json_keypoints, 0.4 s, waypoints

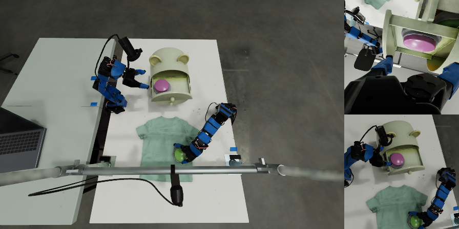R -297 -81 39, -54 42 -74, -76 -61 21, 86. L 2 104 264, -3 -82 -58, 96 14 -24, 77. Camera -275 -21 671, 33 1 -94, 6 -100 1
{"right": {"points": [-232.4, -131.4, 127.2, -256.4, -49.1, 28.0, -336.9, -113.7, 50.1]}, "left": {"points": [5.3, 201.8, 333.2, 48.8, 110.5, 252.4, -44.4, 97.2, 275.3]}}

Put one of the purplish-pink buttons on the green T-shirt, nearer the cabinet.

{"right": {"points": [-233.0, -133.5, 131.4, -254.5, -50.2, 31.2, -338.9, -117.7, 54.1]}, "left": {"points": [5.6, 191.6, 331.6, 49.2, 97.8, 253.7, -44.3, 85.2, 277.2]}}
